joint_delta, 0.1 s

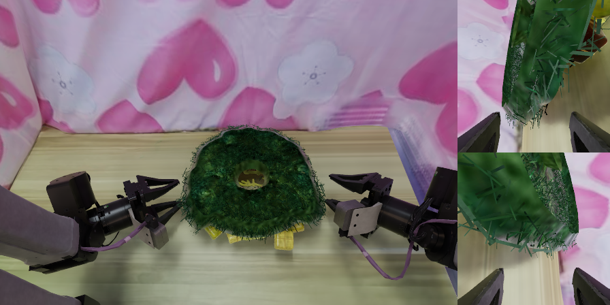R joints -18 88 22 13 -60 -112, 289 -170 89, 55 74 -40, 59 0 81, 52. L joints 20 100 11 43 72 110, 261 156 81, 53 -82 -22, -45 -6 -89, 52. Camera 55 5 578, 54 8 -84, 9 -100 -4

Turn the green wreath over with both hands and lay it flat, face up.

R503537446695452500499 L479559492667515469499
